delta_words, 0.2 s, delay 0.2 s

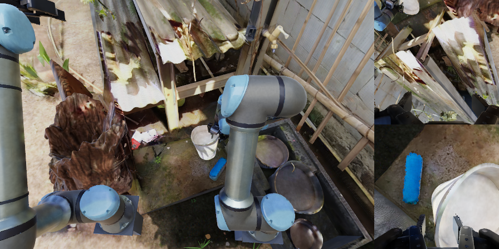R 165 1084 618, -6 99 -12, -85 1 53, 44. L -373 314 557, 32 68 66, -95 24 21, 88. Camera 1269, -1 83 55, 100 1 0

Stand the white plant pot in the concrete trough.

R left 1 down 6 near 1 tipaway 0 close 1 L right 0 tipaway 0
